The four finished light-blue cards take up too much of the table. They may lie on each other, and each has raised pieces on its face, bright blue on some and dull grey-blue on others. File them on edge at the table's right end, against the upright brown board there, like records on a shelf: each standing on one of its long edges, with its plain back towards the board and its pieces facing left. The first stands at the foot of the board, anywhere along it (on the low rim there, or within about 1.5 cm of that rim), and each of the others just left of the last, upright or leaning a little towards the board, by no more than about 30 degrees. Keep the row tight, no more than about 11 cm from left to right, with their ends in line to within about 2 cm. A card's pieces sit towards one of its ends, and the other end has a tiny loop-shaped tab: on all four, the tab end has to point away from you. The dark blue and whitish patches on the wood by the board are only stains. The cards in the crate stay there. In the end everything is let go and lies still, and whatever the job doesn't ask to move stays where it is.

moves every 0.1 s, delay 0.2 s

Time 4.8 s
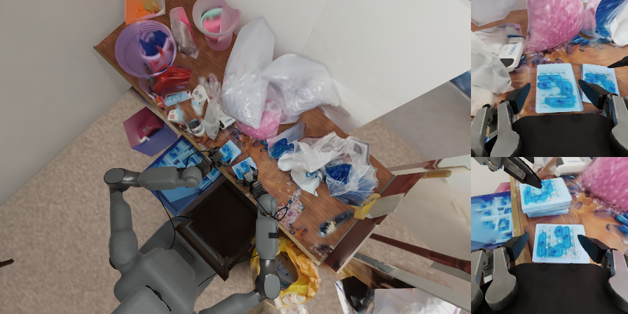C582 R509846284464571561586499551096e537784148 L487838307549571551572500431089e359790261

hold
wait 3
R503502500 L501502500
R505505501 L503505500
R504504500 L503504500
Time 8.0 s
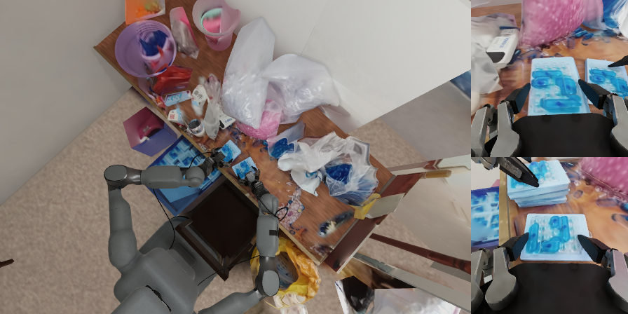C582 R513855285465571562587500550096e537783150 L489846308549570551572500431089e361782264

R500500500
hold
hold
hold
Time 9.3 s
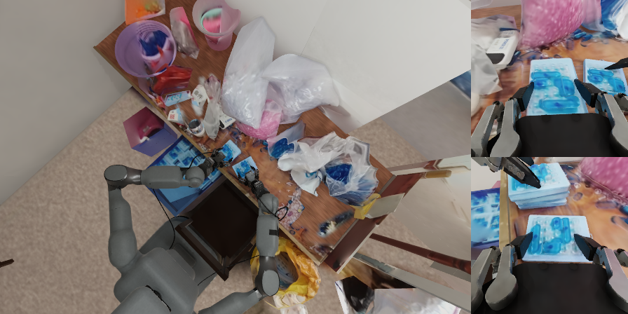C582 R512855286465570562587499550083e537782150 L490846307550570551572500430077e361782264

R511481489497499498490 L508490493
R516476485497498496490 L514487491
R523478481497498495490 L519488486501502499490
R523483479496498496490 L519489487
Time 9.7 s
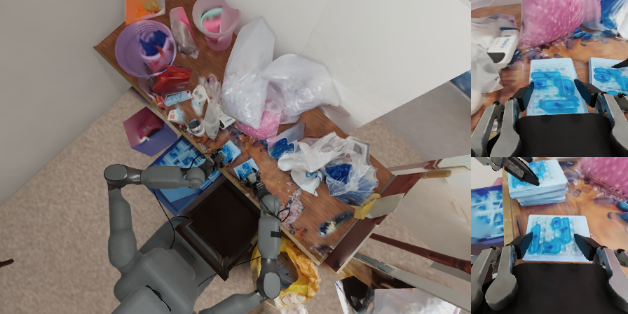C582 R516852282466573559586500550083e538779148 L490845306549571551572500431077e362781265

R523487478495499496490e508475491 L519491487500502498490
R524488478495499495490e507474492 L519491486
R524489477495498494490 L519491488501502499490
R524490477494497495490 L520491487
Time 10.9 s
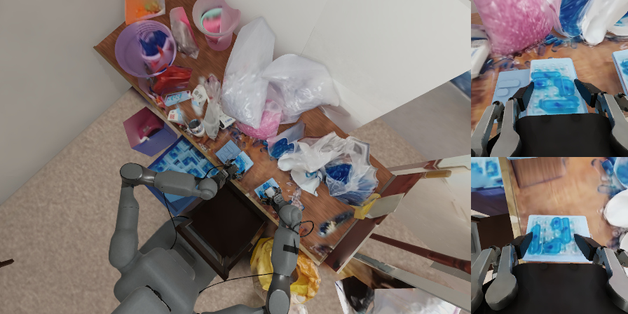C582 R546845252481592534582496557083e544757139 L509842290552571548567500426077e379783267

R525492478493498494490e498479501 L518495487
R527493478493498493490 L518494488501502499490
R526494478493498494490 L518494488
R525494478493498494490 L518495488500502499490
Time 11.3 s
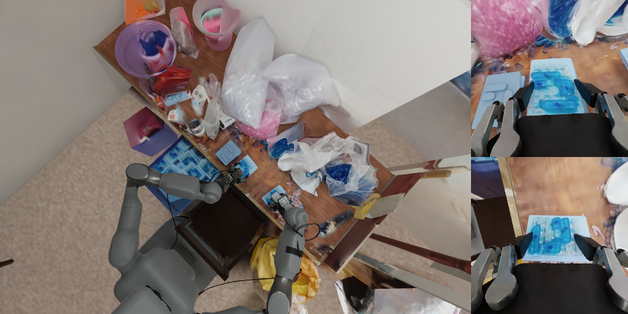C582 R557843242488596524580495560083e544751139 L515842284553571546565501424077e385784267

R525493478494498494490 L518496488
R525493478494497494490 L518495488500502499490
R525494478493498494490 L518495487
R526494478493498493490 L518495488501502499490
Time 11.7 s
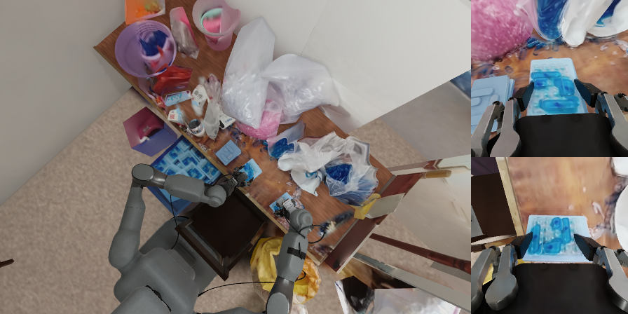C582 R567843232496599513578495563083e543746139 L521842279555571545563500422077e391785267

R524494478493497494490 L518496487
R525494477493498494490 L518496488501502499490
R526495478493498494490e495488506 L518496488
R525495478493498494490e495488506 L518496489500502498490
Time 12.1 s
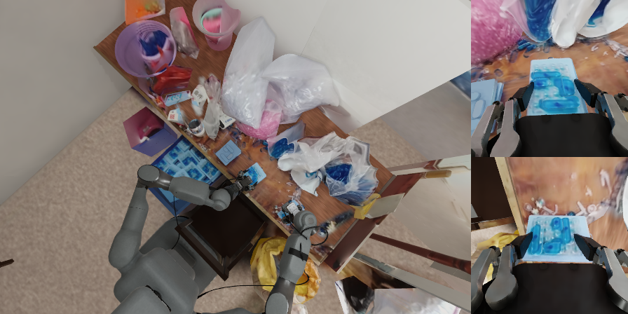C582 R578842222505600502576495565083e542743140 L528842274556571543561501421077e397786266

R526494477492498494490 L518496488e516496498
R526495476493498494490 L518496488501502499490e517495498
R525495478494498494490 L518496487
R525496477493498494490 L518497489501502499490
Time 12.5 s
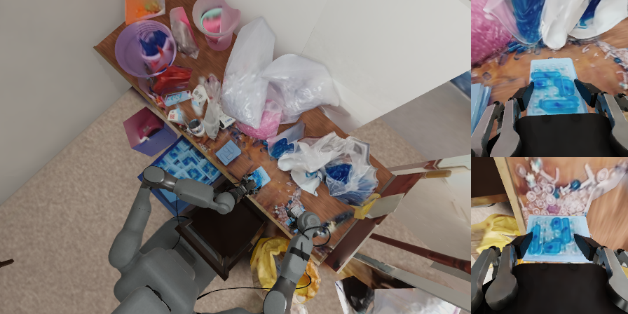C582 R589841212514599491574496568083e541740142 L534843268557571542559500419077e403786265

R525496477493498495490 L518498489
R524496478494498495490 L518498488500502499490
R525497477494498495490 L518498487
R525498476494498495490 L517499489
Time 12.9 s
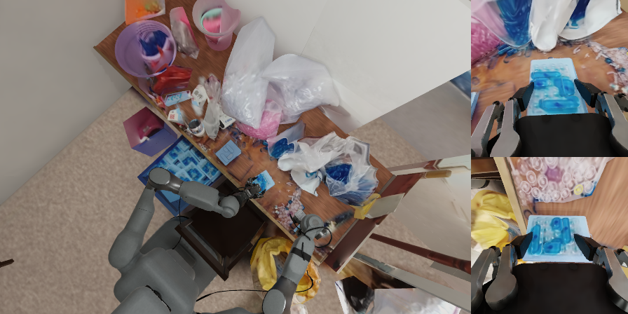C582 R599840203523596482571496570083e541740142 L540844263558571540557501418077e410787263

R525498476494498495490e498497503 L517500489501501499490
R524499476494498496490e498497504 L517502489501502499490
R526497476494498495490 L516505488
R527497477495499495490 L515507488
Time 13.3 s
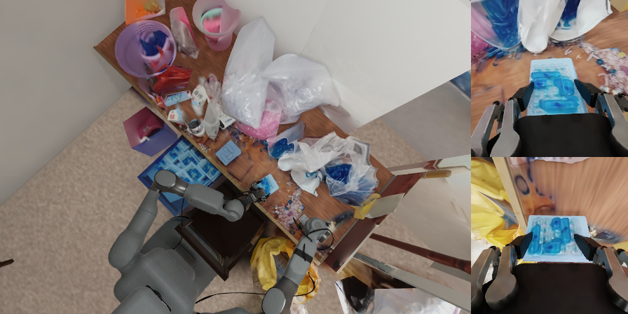C582 R609841192530592474569498572083e541740142 L546845258559571539555501416077e416788261

R515500487497499498490 L510504493
R513501489498499498490 L508505496500501499490
R514500488498499498490 L508506498
R515501486497499498490 L507508495
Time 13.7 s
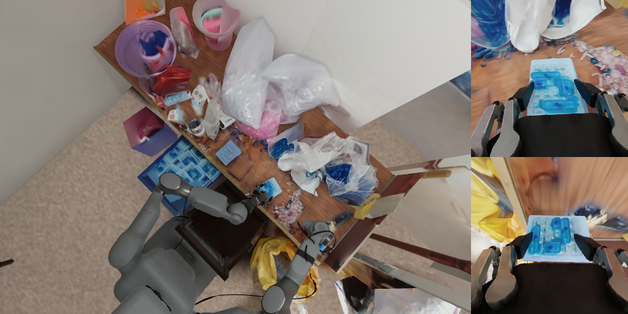C582 R618840185535588469568499573083e541741143 L550848255559571539554501416077e420789258

R510500492 L505503496
R507501496 L504502498
R507501496 L504502500500501499490
R508501494e499498501 L503504499
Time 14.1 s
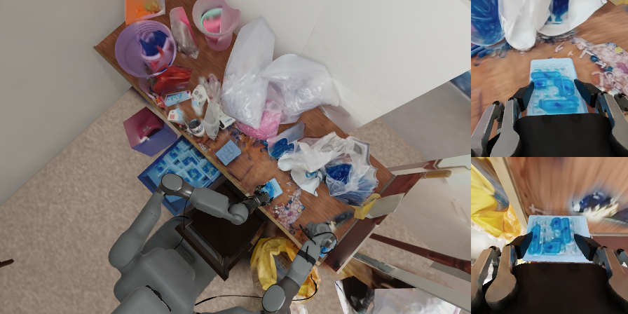C582 R623841180537586466568500573083e541742143 L552851253560571538553501415077e422790257

R507501495e499498502 L502502500
R507499497 L502502500
R505499498 L503501500
R504501497 L503501500
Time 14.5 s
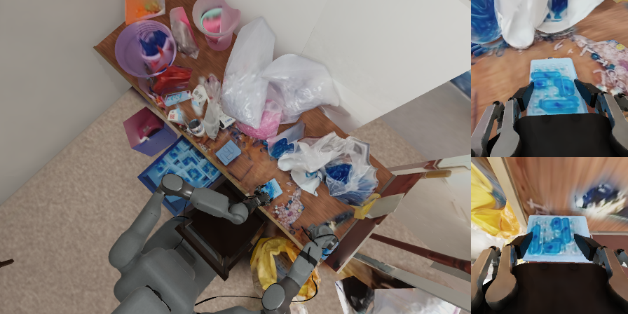C582 R625842177537586466568500574083e541743143 L552853253560571538553501415077e422791257

R505501497 L504500499
R503500499 L503499499
R501499501 L503499499
R500498503 L502499499
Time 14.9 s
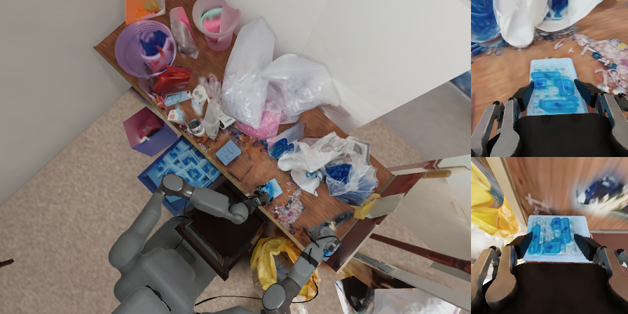C582 R627843176537586466568500574083e541743143 L552854253560571538553501415077e422791257

R500498503 L502499499
R500498503 L502498499
R500498503 L502498499
R500499502 L501499499
L501499500
hold
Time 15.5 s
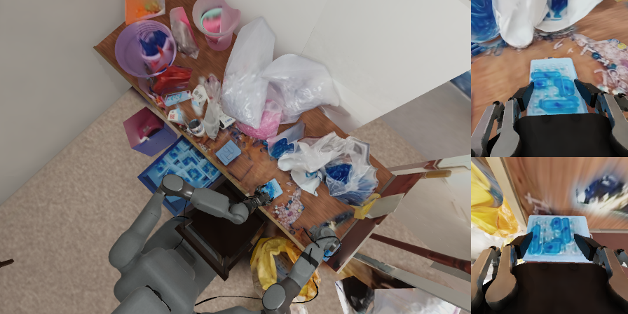C582 R627843176537586466568499574083e542744143 L553854253560570538553501415077e422791256

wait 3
R502501498
R504502496
R504502496
R504503495
R505503495
R504502495
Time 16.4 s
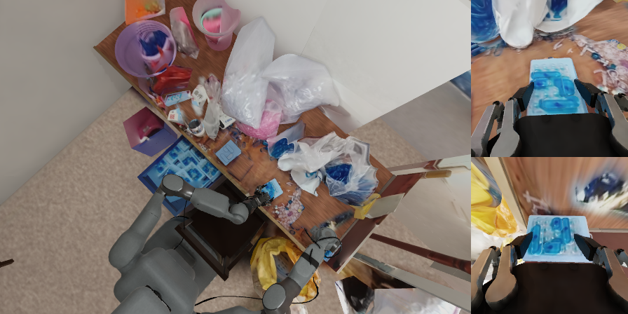C582 R628843175538586467567499574083e542744142 L553854253560570538553500415077e422792256

R504502495
R505503495
R504503495
R502504496
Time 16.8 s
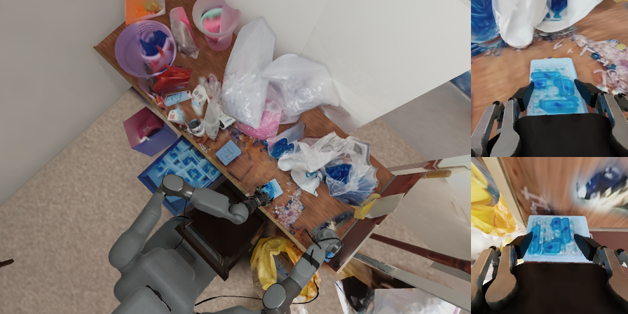C582 R630844174538587467567499574083e542745143 L553854253560570538553500415077e422792256

R502504497e499499504
R502506497e499500504
R503504495
R500500500
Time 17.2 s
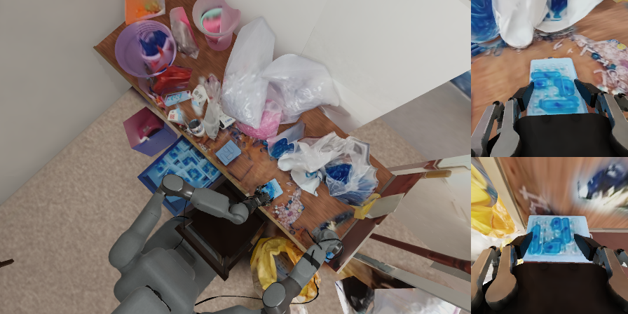C582 R631845174537587467567499574083e542746143 L553854253560570538553500415077e422792256

R500500500
hold
R500501498
R500501498
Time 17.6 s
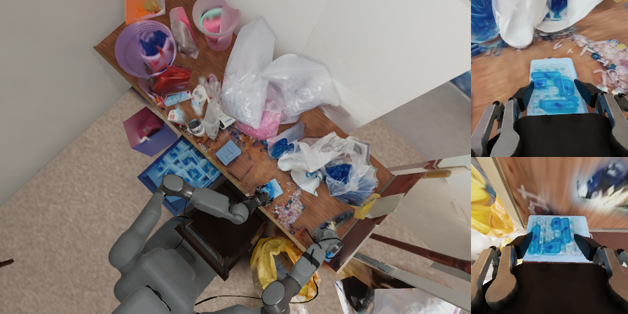C582 R631845174538587467567499574083e541746144 L553854253560570538553500415077e422792256

R501501496
R503500495
R505500494
R506500493
R505500494
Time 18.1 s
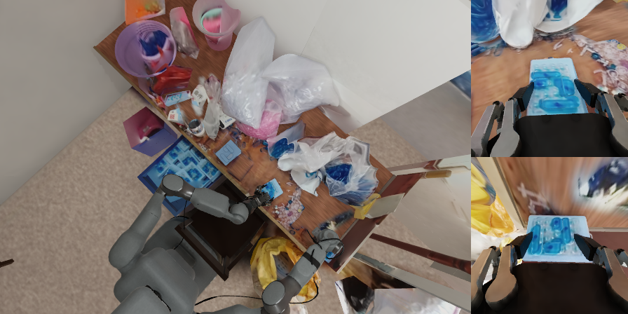C582 R631845173537587467567499574083e542747144 L553854253560570538553500415077e422792256

R505500494
R504500494
R504500494
R505499495
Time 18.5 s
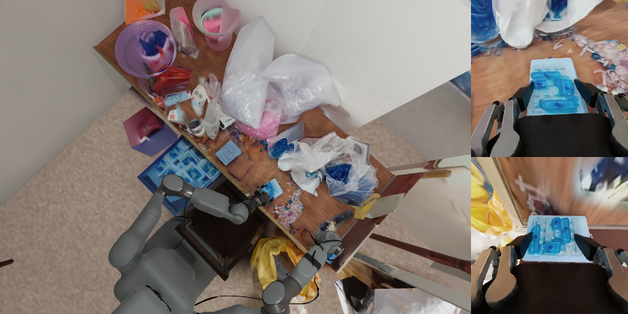C582 R633845172537587467567499574083e542748144 L553854253560570538553500415077e422792256

R506499494
R500500500
R500500500500500500490
hold
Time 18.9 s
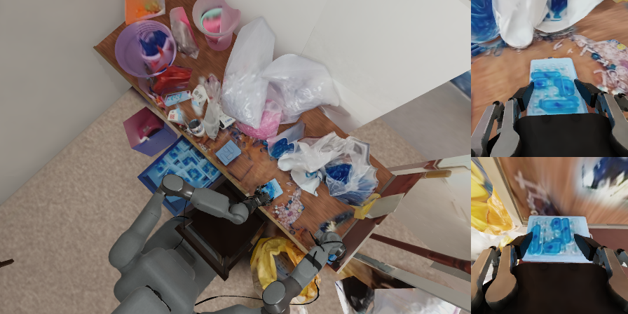C582 R634846171537587467567500574083e542748143 L553854253560570538553500415077e422792256

hold
hold
hold
R500500499500500500514 L500499500500500500514
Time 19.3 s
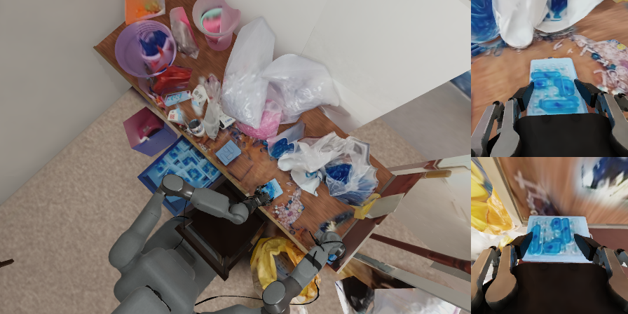C582 R634845171537587467567500574083e542748143 L553854253560570538553500415077e422792256

R500500499500500500513 L500499500500500500513
R496496504500500500512 L499495500500500500511
R491493509 L496491501
R483491518502500502500 L491486506
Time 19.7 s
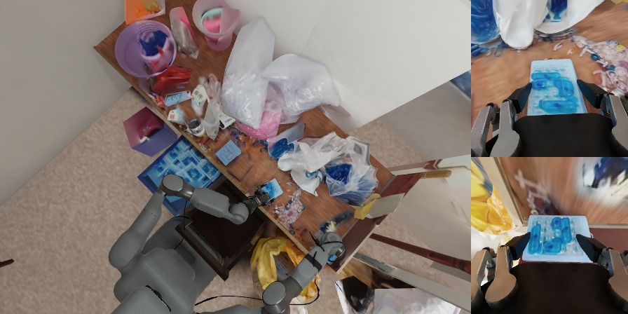C582 R634845171537587467567500574092e542748143 L553854253561570538553500415086e421791257

R477492524504500503500 L486483510
R474494528506501505500 L482486514500499500500
R473496528507501506500 L481490515500498500500
R474498528508501506500 L480494516
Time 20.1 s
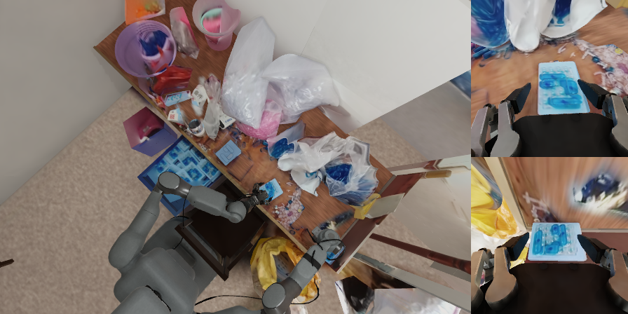C582 R627842177534589470568499573094e541743143 L549848256561570538553500415088e418789259

R474499527509502507500 L480494516500498500500
R474500526509502507500 L480495517
R475500526509502507500 L480496516500498500500
R474501527510502508500 L479497517
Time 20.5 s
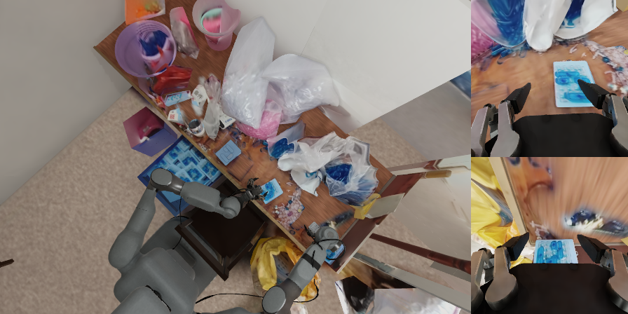C582 R616842188525595479570497571094e541741142 L541845263560570540555500417088e410787263

R474501526510502508500 L480497516499498500500
R474502525510502508500 L480497517
R473502527510502508500 L480497516500498500500
R474502527510502508500 L479498517
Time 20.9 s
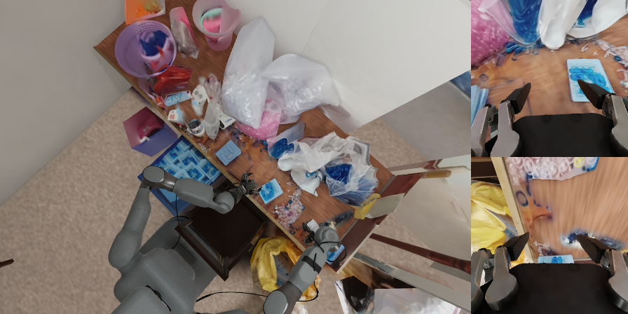C582 R606842198513599492573496568094e542740139 L533844270559570541557500418088e401786266

R474502527510502508500 L480499516500498501500
R474503526511502508500 L480499518500497501500
R473504526511502508500 L481498517
R473504525510502508500 L480498518499498500500
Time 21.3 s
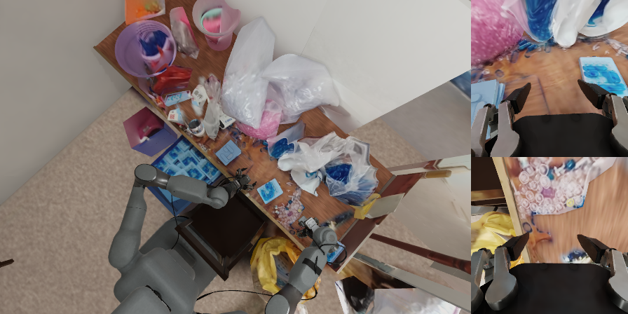C582 R596843208501600506576495565094e543741136 L524843277557570543560500420088e393784267

R472504526510502508500 L479498518499498500500
R473503526510502509500 L480499517500498500500
R473504525510502509500 L480500517500498500500
R474504526511502508500 L480500517500498500500
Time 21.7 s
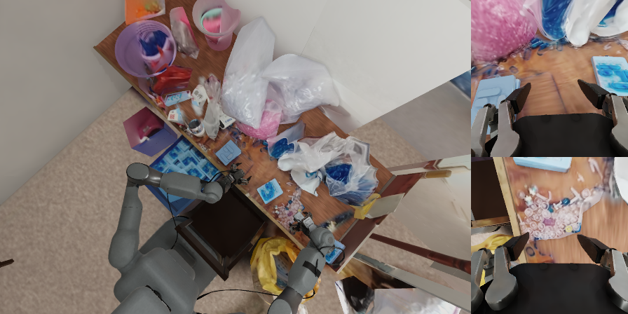C582 R585844218490597521579495561094e545743132 L516842284556570544562500422088e385782268

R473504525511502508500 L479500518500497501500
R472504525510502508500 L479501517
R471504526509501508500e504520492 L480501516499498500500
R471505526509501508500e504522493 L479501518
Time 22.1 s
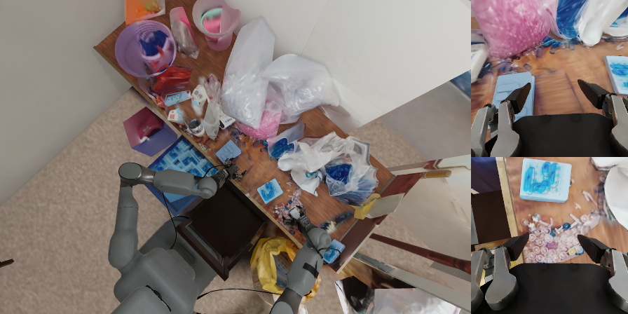C582 R575845228480591536582495558094e546748129 L508841291554570546565500424088e377780268

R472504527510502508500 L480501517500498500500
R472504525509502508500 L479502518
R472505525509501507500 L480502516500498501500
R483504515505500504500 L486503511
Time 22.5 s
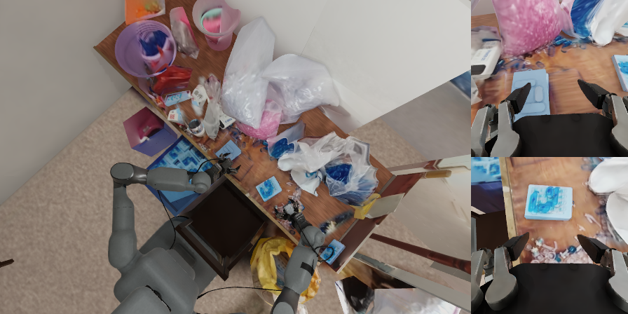C582 R565846239472583548584497555094e547755127 L500841299554570548567500426088e369778267

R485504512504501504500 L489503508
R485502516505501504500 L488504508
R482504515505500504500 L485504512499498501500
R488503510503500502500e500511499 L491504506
